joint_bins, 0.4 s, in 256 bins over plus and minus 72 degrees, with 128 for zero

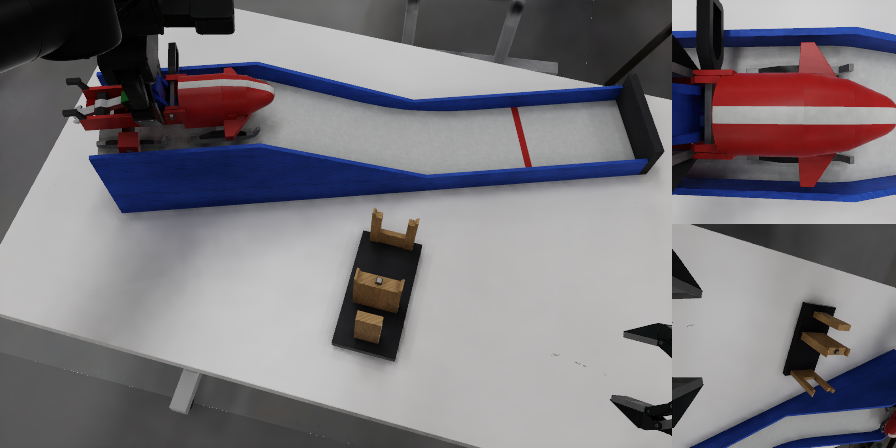R joints 65 -116 -25 -103 -31 -20 15, 415 -222 170, 26 65 -72, 90 10 41, 60. L joints 85 137 64 -62 32 37 -61, 560 395 166, 0 -1 -100, -91 -41 1, 50. Camera 151 7 853, 42 15 -90, 33 -94 0

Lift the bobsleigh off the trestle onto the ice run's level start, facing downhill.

128 128 128 128 128 128 128 145 128 128 128 128 128 128 128 22
